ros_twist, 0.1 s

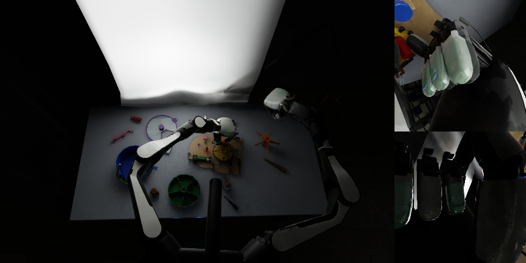R 539 -273 209, -25 34 -91, -82 -57 1, 0, tips 44 82 60, 46 61 67, 19 76 -1, 32 72 -13, 47 73 -29. L 455 -62 43, -44 -14 -89, 44 -90 -8, 10, tips 16 -88 64, 20 -55 69, 9 -76 -4, 27 -74 -14, 44 -77 -30. Camera -31 42 1209, 42 2 -91, 5 -100 0

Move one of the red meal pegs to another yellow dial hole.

right_twist: {linear: {x: 0.000, y: 0.000, z: 0.000}, angular: {x: 0.00, y: 0.00, z: 0.00}}
right_gripper: {position: 0.000}
right_thumb: {thumb_x: 0.000, thumb_y: 0.000, thumb_z: 0.000}
right_index: {index_x: 0.000, index_y: 0.000, index_z: 0.000}
right_middle: {middle_x: 0.000, middle_y: 0.000, middle_z: 0.000}
right_ring: {ring_x: 0.000, ring_y: 0.000, ring_z: 0.000}
right_little: {little_x: 0.000, little_y: 0.000, little_z: 0.000}
left_twist: {linear: {x: -0.003, y: -0.001, z: -0.001}, angular: {x: 0.00, y: -0.03, z: -0.01}}
left_gripper: {position: 0.023}
left_thumb: {thumb_x: 0.000, thumb_y: 0.000, thumb_z: 0.000}
left_index: {index_x: 0.000, index_y: 0.000, index_z: 0.000}
left_middle: {middle_x: 0.000, middle_y: 0.000, middle_z: 0.000}
left_ring: {ring_x: 0.000, ring_y: 0.000, ring_z: 0.000}
left_little: {little_x: 0.000, little_y: 0.000, little_z: 0.000}
